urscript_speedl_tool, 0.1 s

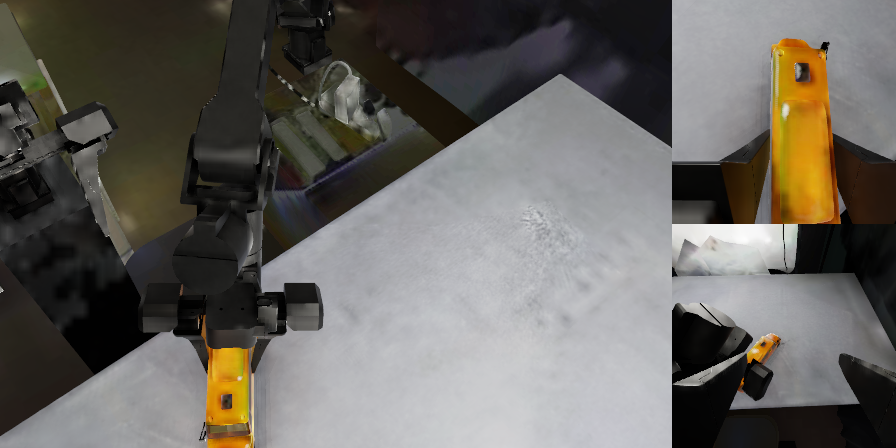R -234 425 280, 45 66 -61, -81 0 -59, 86. L -114 649 279, -7 86 -51, -99 -12 -7, 39. Camera 709, 0 81 58, 100 0 0

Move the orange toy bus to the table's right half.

speedl(in_tool([0.000, 0.000, 0.000, 0.00, 0.00, 0.00]), a=5) # right
rq_move(0) # right
speedl(in_tool([0.002, 0.067, 0.018, -0.15, 0.01, 0.28]), a=5) # left
rq_move(255) # left
